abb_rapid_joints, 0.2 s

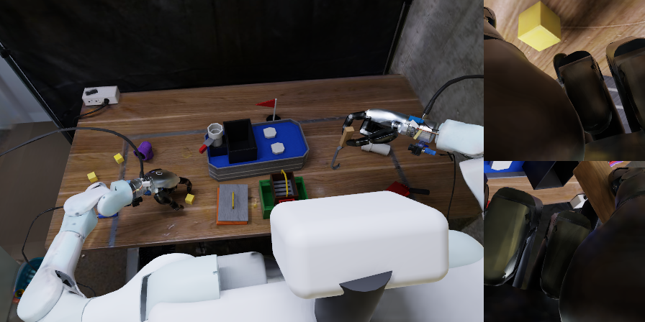R joints -82 -46 40 -132 17 -8 50, 399 -211 336, -6 91 -40, -100 -5 4, 15, tips 38 -145 240, 38 -168 240, 32 -137 143, 51 -142 133, 63 -144 118. L joints 60 66 13 -88 25 -44 -17, 435 275 43, -13 -32 -94, 94 -35 -1, 56, tips -47 134 237, -48 201 237, -17 148 143, 1 155 132, 19 160 122. Camera -149 142 1039, 58 -7 -81, -12 -99 0
T_ROB_R: MoveAbsJ [-81.6,-45.7,40.4,-132.3,16.9,-7.9,50.3], vmax, fine, tool0;
T_ROB_R: g_MoveTo 14.8;
T_ROB_R: Set_thumb [37.9,-144.8,239.9];
T_ROB_R: Set_index [38.4,-168.4,240.3];
T_ROB_R: Set_middle [31.6,-137.2,143.4];
T_ROB_R: Set_ring [50.8,-141.5,132.6];
T_ROB_R: Set_little [62.5,-143.7,118.3];
T_ROB_L: MoveAbsJ [59.7,65.7,13.2,-87.6,25.3,-43.8,-17.5], vmax, fine, tool0;
T_ROB_L: g_MoveTo 55.7;
T_ROB_L: Set_thumb [-47.0,133.8,237.0];
T_ROB_L: Set_index [-48.0,200.9,237.0];
T_ROB_L: Set_middle [-17.1,148.3,143.2];
T_ROB_L: Set_ring [0.9,155.3,131.8];
T_ROB_L: Set_little [18.8,160.2,121.8];

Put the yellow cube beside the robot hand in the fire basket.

T_ROB_R: g_MoveTo 0.0;
T_ROB_R: Set_thumb [38.0,-144.7,240.0];
T_ROB_L: MoveAbsJ [49.5,61.0,19.5,-79.1,28.9,-51.4,-18.6], vmax, fine, tool0;
T_ROB_L: g_MoveTo 48.3;
T_ROB_L: Set_thumb [-45.8,136.7,236.6];
T_ROB_L: Set_index [-46.8,197.6,236.8];
